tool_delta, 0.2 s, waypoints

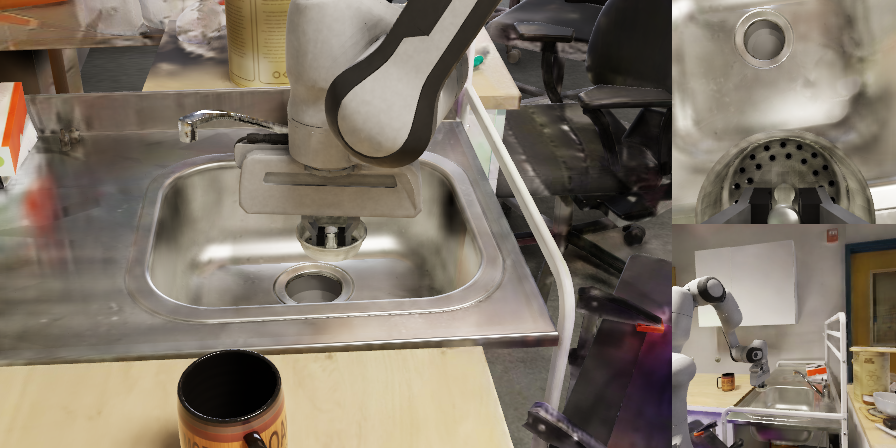R -5 527 789, 1 100 -1, 100 -1 -6, 14. Camera 751, 0 54 84, 100 0 0

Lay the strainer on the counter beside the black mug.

R434516496500501505486
